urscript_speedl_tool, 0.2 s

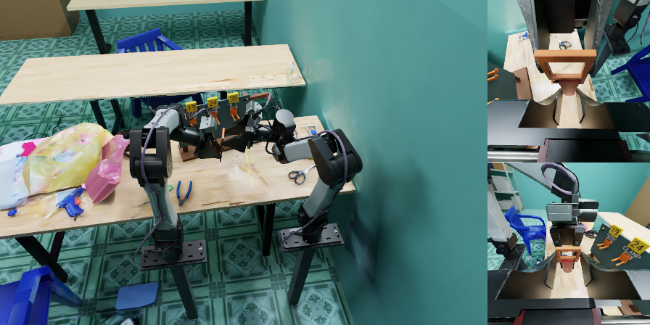R -61 712 809, -99 -13 1, 2 -9 100, 49. L -87 786 814, 92 38 2, -2 10 -100, 29. Camera 974, 0 72 70, 100 0 0

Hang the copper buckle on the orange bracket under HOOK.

speedl(in_tool([-0.001, -0.004, 0.001, 0.02, 0.00, 0.01]), a=5) # right
rq_move(148) # right
speedl(in_tool([0.004, 0.005, 0.007, -0.03, -0.02, 0.04]), a=5) # left
rq_move(206) # left
